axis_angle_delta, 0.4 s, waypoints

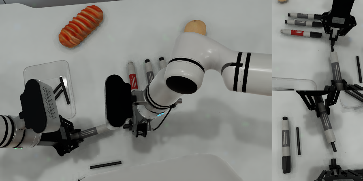R 297 7 36, 1 26 -97, 100 -4 0, 12. L 280 143 52, 10 -48 -87, -98 -21 0, 19. Camera 97 22 774, 36 -4 -93, -11 -99 0

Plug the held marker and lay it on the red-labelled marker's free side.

right position: 0.5 0.3 1.4; rotation: 0.23 -0.01 0.97 7.0; gripper: 0.0
left position: 0.0 0.0 0.0; gripper: 0.0
